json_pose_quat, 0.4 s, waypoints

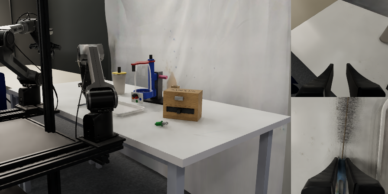R 253 192 18, 20 15 -97, 5 -99 -14, 14. L 153 417 241, 56 47 -68, 62 -78 -3, 25. Camera -523 -1103 349, 65 73 -20, 75 -66 0
{"right": {"position": [0.253, 0.192, 0.018], "rotation": [0.075, -0.992, -0.019, -0.103], "gripper": 0.014}, "left": {"position": [0.153, 0.417, 0.241], "rotation": [0.145, -0.868, -0.296, -0.372], "gripper": 0.025}}

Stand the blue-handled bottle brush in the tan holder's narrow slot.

{"right": {"position": [0.334, 0.201, 0.150], "rotation": [0.194, -0.959, -0.027, -0.206], "gripper": 0.000}, "left": {"gripper": 0.026}}
